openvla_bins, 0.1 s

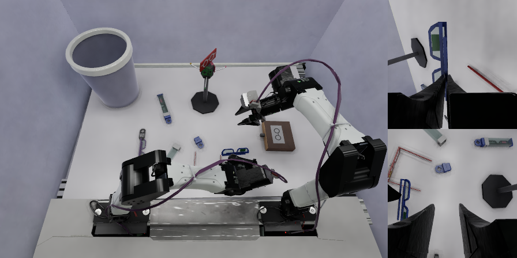R 161 -37 755, -85 29 44, -19 -95 25, 35. L 157 106 806, 32 -33 89, -2 93 35, 3. Camera 851, 0 -49 -87

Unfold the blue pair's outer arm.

123 135 123 120 128 124 101 126 126 125 138 127 128 0
